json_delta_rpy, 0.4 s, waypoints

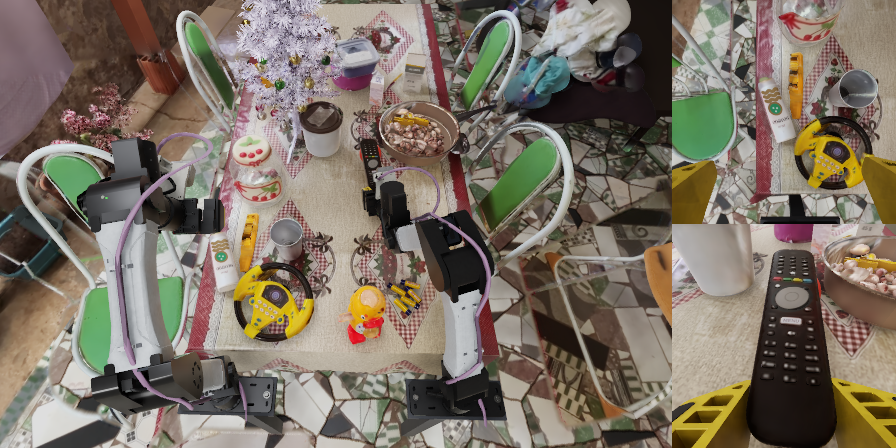R 534 -97 63, 90 17 -40, 20 -98 2, 47. L 269 296 311, 46 -1 -89, 3 -100 2, 94. Camera -138 -4 945, 53 2 -85, 2 -100 -1

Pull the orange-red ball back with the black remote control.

{"right": {"position": {"x": -4.3, "y": -1.9, "z": 18.2}, "rotation": {"roll": 0.7, "pitch": 0.5, "yaw": -0.1}, "grip": 0.03}, "left": {"position": {"x": 0.0, "y": 0.0, "z": 0.1}}}
